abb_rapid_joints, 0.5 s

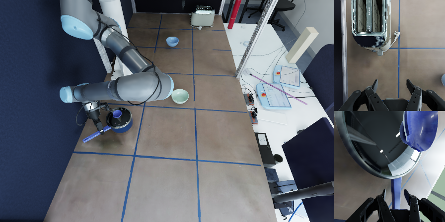R joints -64 -140 132 -88 72 117, -39 -678 74, 20 -49 -85, 63 -59 50, 60. L joints -91 -88 -91 -91 -135 1, 482 854 213, 0 3 -100, -2 -100 -3, 87. Camera 427 -1131 987, -4 58 -82, 100 6 -1
T_ROB_R: MoveAbsJ [-64.2,-140.0,131.9,-87.7,72.0,116.9], vmax, fine, tool0;
T_ROB_R: g_MoveTo 60.4;
T_ROB_L: MoveAbsJ [-91.5,-88.2,-91.1,-90.7,-134.5,0.8], vmax, fine, tool0;
T_ROB_L: g_MoveTo 87.4;

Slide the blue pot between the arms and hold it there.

T_ROB_R: MoveAbsJ [-63.2,-139.8,129.8,-85.4,72.0,116.1], vmax, fine, tool0;
T_ROB_R: g_MoveTo 5.0;
